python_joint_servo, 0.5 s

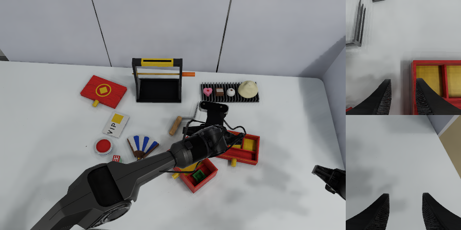R joints -29 67 -41 -1 47 0, 217 -430 152, 30 -17 -94, -49 -87 0, 35. L joints -57 145 -126 28 54 -57, 394 -139 61, 52 -12 -85, -18 -98 3, 25. Camera 11 -37 827, 50 2 -87, 5 -100 0
right.servo_j([-0.508, 1.162, -0.709, -0.013, 0.820, -0.002])
right.gripper.move(0.035)
left.servo_j([-0.995, 2.537, -2.205, 0.497, 0.947, -0.998])
left.gripper.move(0.025)

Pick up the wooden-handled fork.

left.servo_j([-0.862, 2.495, -2.106, 0.480, 0.785, -0.888])
